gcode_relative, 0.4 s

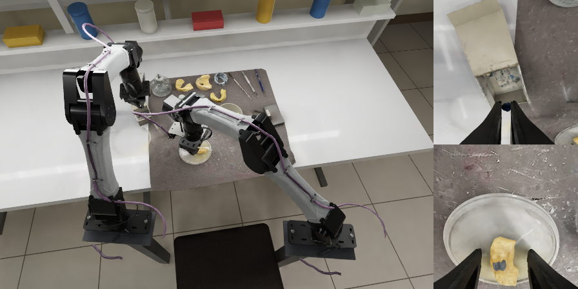R 284 105 19, -1 -1 -100, 94 -33 0, 45. L 417 318 77, -1 0 -100, 21 -98 0, 9. Camera -176 5 872, 49 2 -87, 6 -100 1

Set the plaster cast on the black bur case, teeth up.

T1 G91 G1 X0.5 Y-0.6 Z0.7 A0.0 B0.0 C0.0 S40.7
T2 G91 G1 X0.0 Y0.0 Z0.0 A0.0 B0.0 C0.0 S5.0
